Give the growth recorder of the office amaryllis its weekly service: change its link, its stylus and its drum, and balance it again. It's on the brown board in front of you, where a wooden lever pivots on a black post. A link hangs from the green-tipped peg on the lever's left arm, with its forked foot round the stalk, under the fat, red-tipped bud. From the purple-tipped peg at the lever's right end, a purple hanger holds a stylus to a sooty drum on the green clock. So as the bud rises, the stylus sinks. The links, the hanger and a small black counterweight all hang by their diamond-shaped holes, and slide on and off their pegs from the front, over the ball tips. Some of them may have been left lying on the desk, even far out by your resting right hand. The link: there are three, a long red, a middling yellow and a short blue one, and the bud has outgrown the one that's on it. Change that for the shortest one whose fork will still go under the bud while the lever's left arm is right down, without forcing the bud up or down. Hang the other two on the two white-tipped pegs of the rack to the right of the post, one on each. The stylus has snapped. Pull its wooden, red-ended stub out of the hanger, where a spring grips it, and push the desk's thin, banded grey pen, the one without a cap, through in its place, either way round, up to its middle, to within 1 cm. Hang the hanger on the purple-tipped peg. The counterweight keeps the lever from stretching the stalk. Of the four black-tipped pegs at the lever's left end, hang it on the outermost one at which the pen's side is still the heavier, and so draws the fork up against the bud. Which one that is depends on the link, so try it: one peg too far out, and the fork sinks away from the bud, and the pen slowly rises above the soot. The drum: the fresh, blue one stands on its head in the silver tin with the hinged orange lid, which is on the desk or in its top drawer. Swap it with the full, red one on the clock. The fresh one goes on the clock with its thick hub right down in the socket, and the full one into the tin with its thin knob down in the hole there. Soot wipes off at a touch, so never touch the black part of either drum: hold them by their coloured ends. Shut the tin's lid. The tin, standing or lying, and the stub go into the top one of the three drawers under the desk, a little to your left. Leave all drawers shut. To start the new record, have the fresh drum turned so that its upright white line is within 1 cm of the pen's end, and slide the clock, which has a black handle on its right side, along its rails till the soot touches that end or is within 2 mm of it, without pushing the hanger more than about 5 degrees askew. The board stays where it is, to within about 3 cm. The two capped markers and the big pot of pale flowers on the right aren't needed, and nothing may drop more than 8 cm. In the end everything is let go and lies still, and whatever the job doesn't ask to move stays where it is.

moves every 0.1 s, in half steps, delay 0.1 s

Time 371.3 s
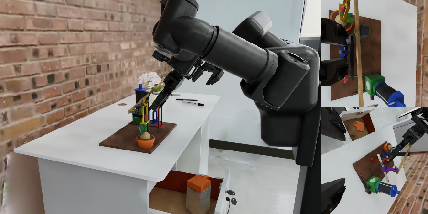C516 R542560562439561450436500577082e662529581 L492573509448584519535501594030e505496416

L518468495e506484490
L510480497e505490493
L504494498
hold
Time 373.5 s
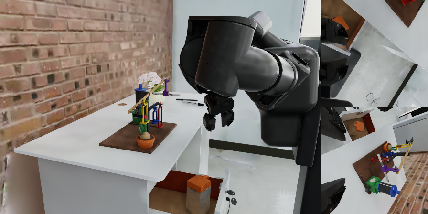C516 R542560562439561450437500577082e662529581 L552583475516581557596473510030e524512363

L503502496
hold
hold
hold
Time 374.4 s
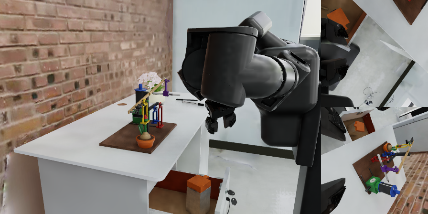C516 R542560562439561450437500577082e662529581 L553585478522574563591460515030e527519359

L508544516514468457500e537566467
L506556508512462453500e550566463
L512566494508460451500e567560459
L514578479507456452500e580548459
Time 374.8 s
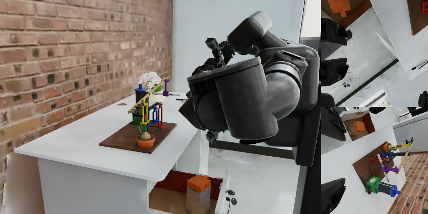C516 R542560562439561450437500577082e662529581 L554595481525559576568433530030e537530352

L525584465504454455500e593530459
L540588446499456458500e600512462
L553582437496458462500e599496469
L562576428493460465500e594476474
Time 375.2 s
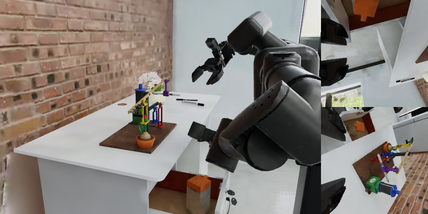C516 R542560562439561450437500577082e662529581 L559611472515552584535418544030e555534345

L572564422492464471500e586462483
L576552420489468474500e575454488
L575538427488474477500e561450496
L565526439489482483500e546456498
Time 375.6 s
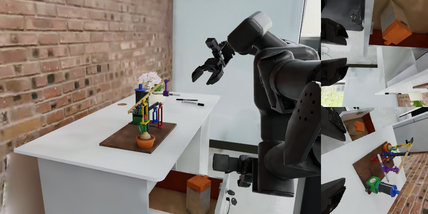C516 R542560562439561450437500577082e662529581 L573621457504555584509416554030e570527342

L550516454492488488500e532464501
L532510470494492492500e517478502
L515506485496496497500e505490502
L504502495
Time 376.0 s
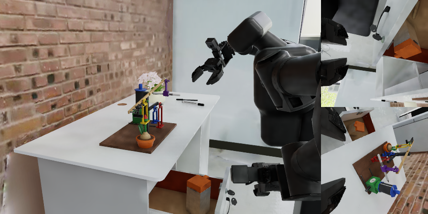C516 R542560562439561450437500577082e662529581 L579622451502558582502418558030e576522341

L504502498
hold
hold
hold
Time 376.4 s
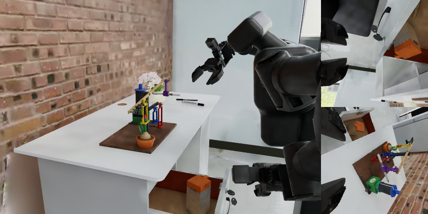C516 R542560562439561450437500577082e662529581 L580623451502558582502418558030e577522341

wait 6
L492510493497498499500e504502500
L476532479495490498500e513510500
L450560460491478500500e527522500
L434582446489470501500e537534501
L424592440489466501500e542546503
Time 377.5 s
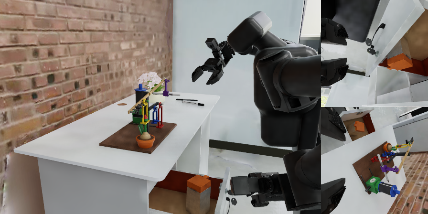C516 R542560562439561450437500577082e662529581 L572634443492563577493422563030e580526342

L420592440492462502500e541556506
L423588447496464500500e536560508
L436578459497468499500e528560510
L448558473498476501500e519550510
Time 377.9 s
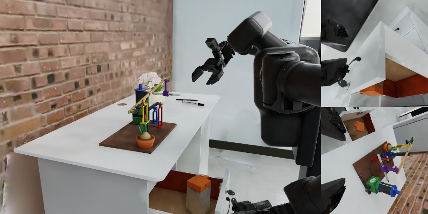C516 R542560562439561450437500577082e662529581 L558653431474567569476426563030e587535343

L469534487500486500500e511532508
L485512497501494502500e504514503
L494500501
L497498504
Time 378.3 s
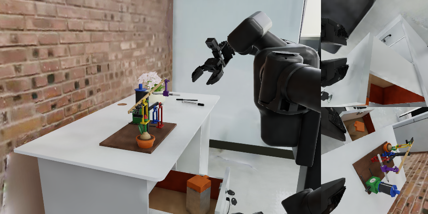C516 R542560562439561450437500577082e662529581 L554657429469567567472426561030e589541344

L496498502
L496498502
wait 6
L488498506
L478500509
L472498512
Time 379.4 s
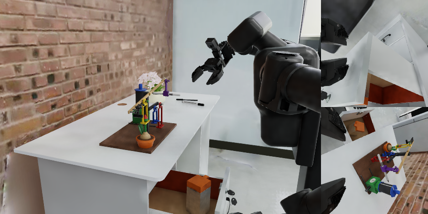C516 R542560562439561450437500577082e662529581 L552657430469567567472426561030e588541344

L471498513
L468496512
L466496513
L466496513
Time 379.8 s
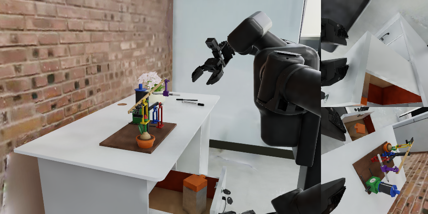C516 R542560562439561450437500577082e662529581 L547657432470568567472426562030e586543344

L464496514
L466496513
L466496513
L466496513
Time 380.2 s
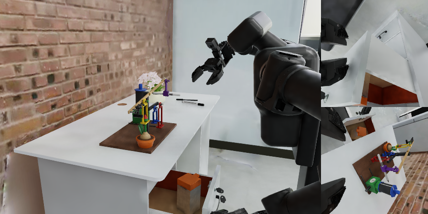C516 R542560562439561450437500577082e662529581 L541657434470568567472426561030e583545344

L466498513
L470498511
L472498510
L470498511
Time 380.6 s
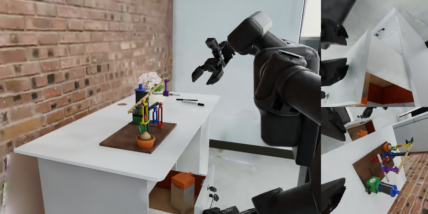C516 R542560562439561450437500577082e662529581 L536657436470567567472426561030e581548344

L468498512
L468498512
L470498511
L470498511
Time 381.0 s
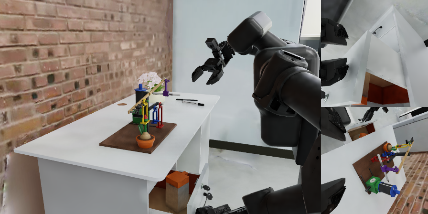C516 R542560562439561450437500577082e662529581 L530657439470567567472426561030e578550345

L468498512
L470498511
L470498511
L470500511
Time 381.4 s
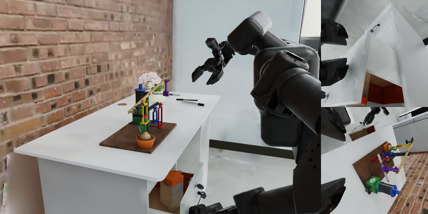C516 R542560562439561450437500577082e662529581 L525657441470567567472426561030e576553346

L467500510
L469498509
L469498509
L467500510
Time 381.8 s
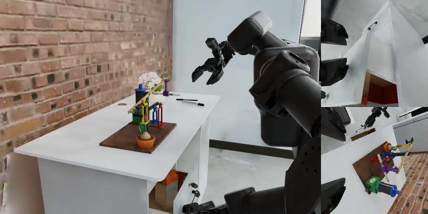C516 R542560562439561450437500577082e662529581 L519657443470567568472426561030e573555347

L465498511
L469498509
L469498509
L469500509
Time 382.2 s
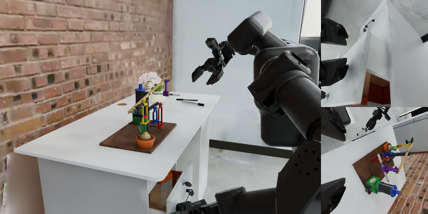C516 R542560562439561450437500577082e662529581 L514657445470567568473426561030e571558348

L467500510
L467500510
L469498509
L472498508
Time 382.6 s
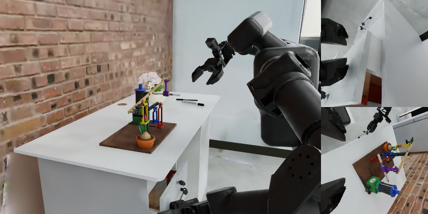C516 R542560562439561450437500577082e662529581 L508657447470567568473426561030e569561350

L475498508
L475500508
L477500507
L482498505
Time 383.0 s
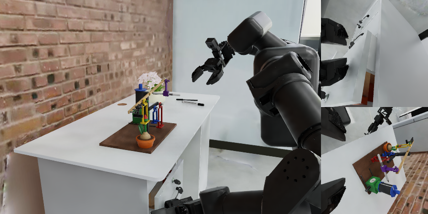C516 R542560562439561450437500577082e662529581 L504657449470567568473426561030e567563351

L486498503
L484500504
L484500504
L487500505
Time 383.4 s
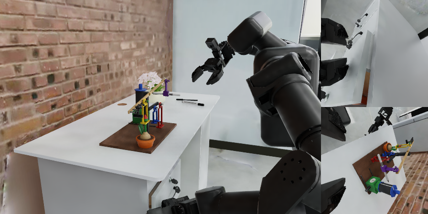C516 R542560562439561450437500577082e662529581 L502657449470567568473426561030e566565352

L487500505
L488500504
L490500503
L490500503
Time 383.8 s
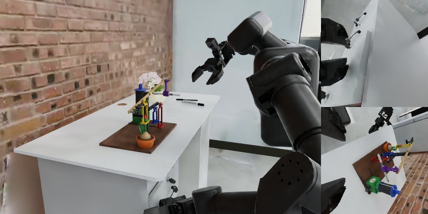C516 R542560562439561450437500577082e662529581 L500657450470567568473426561030e565566353

L488500504
L488500504
L490500503
L490500503
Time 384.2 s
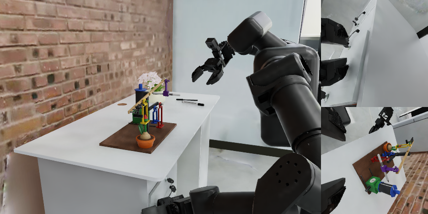C516 R542560562439561450437500577082e662529581 L498657451469567568473426561030e565567354

L490500503
L488500504
L490500503
L494500501
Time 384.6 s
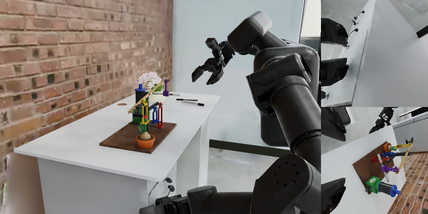C516 R542560562439561450437500577082e662529581 L497657451470567568473426561030e564568354

hold
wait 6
L512492492e506486490
L538478482e516460474
L553474484e517452471
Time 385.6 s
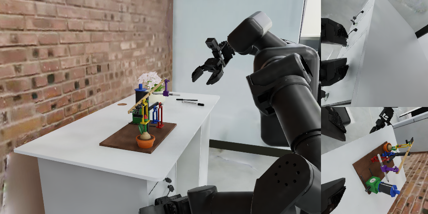C516 R542560562439561450437500577082e662529581 L498654449467567567473425561030e565566353

L544490493e510472484
L520500499
L508502503
L508500503
